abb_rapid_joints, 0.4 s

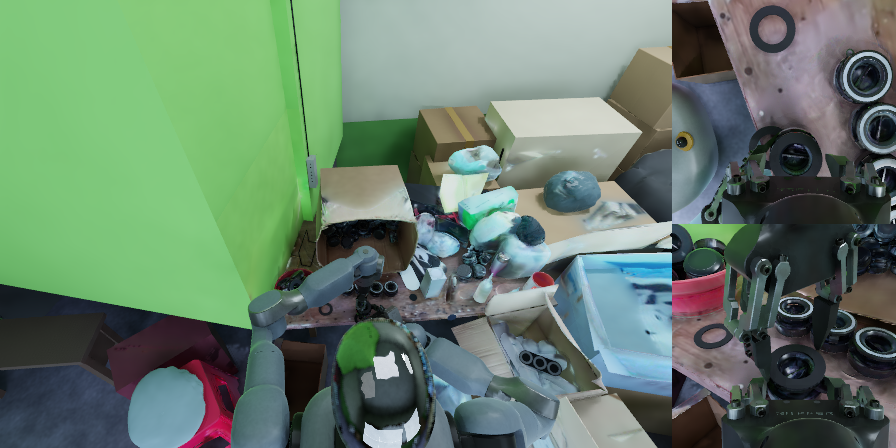R joints -37 49 -28 101 50 -24 17, 527 -32 23, 68 46 -57, 56 -83 -1, 60. L joints -10 -80 49 -66 -159 -38 -87, 529 -28 55, 0 0 -100, 96 -30 0, 66. Camera -114 46 1214, 69 2 -73, -1 -100 -3
T_ROB_R: MoveAbsJ [-36.7,49.4,-27.6,101.2,50.0,-23.5,17.1], vmax, fine, tool0;
T_ROB_R: g_MoveTo 60.2;
T_ROB_L: MoveAbsJ [-9.8,-80.2,48.8,-65.8,-159.2,-38.2,-87.2], vmax, fine, tool0;
T_ROB_L: g_MoveTo 65.6;

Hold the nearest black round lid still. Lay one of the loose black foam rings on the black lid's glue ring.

T_ROB_R: g_MoveTo 46.9;
T_ROB_L: MoveAbsJ [-11.5,-80.1,49.9,-66.5,-160.9,-38.9,-87.5], vmax, fine, tool0;
T_ROB_L: g_MoveTo 64.9;
